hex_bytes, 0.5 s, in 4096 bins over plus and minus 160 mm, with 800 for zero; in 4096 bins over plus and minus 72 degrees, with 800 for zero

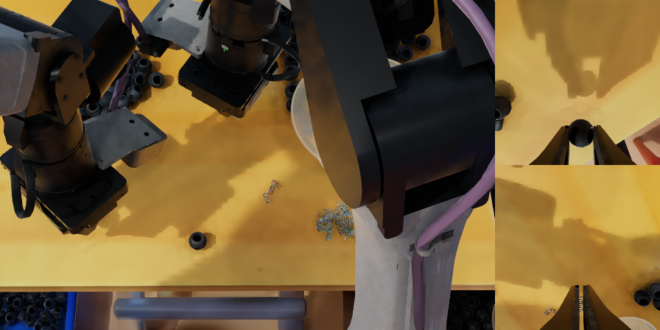R -21 687 468, -12 99 4, 49 2 87, 2. L -162 720 359, 0 100 -3, 72 -2 -70, 17. Camera 755, 0 87 50, 100 0 0

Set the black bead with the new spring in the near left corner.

800800800800800800FFF85287586282184742DFFA
